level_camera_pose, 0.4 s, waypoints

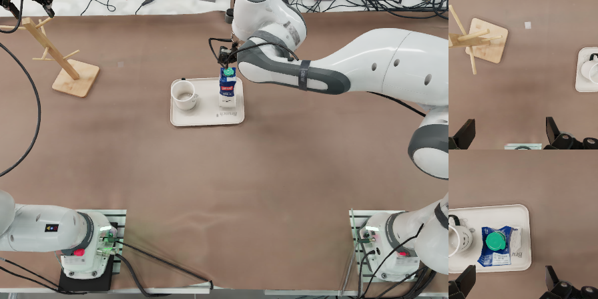R 43 782 552, -7 99 14, 100 7 -2, 85. L -528 599 595, 1 99 -14, 100 0 5, 85. Camera 1052, -1 95 32, 100 1 0
R511696388493599514600507498085 L368650399501599486600500505085

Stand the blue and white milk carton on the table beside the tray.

R502699390493598518600508495085
